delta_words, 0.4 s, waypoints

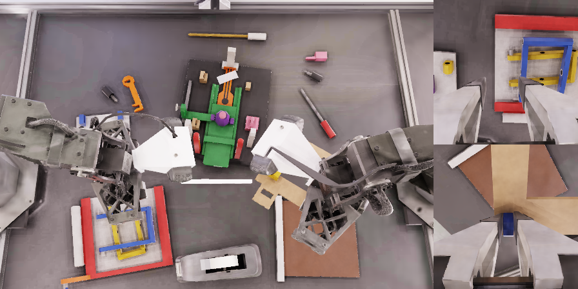R 170 580 80, 2 100 -9, 54 6 84, 8. L -130 643 136, 7 100 4, 20 3 -98, 27. Camera 798, 1 96 30, 100 -1 0

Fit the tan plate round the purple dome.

R left 15 up 9 away 39 tipnear 2 ccw 17 close 8 L left 24 down 54 near 39 tipnear 1 cw 2 tipleft 7 close 1
